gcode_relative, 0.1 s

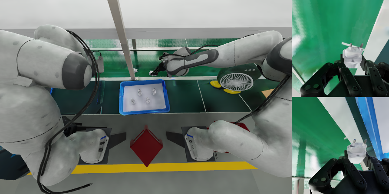R 564 -65 72, 10 61 -78, -87 44 23, 39. L 599 516 56, 27 39 -88, -95 -3 -30, 39. Camera 70 9 723, 36 -1 -93, -2 -100 0

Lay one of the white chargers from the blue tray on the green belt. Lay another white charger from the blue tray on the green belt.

T1 G91 G1 X15.2 Y6.2 Z-8.7 A-1.1 B-2.2 C5.2 S0.0
T2 G91 G1 X7.3 Y10.1 Z-5.2 A2.2 B3.4 C0.3 S0.0
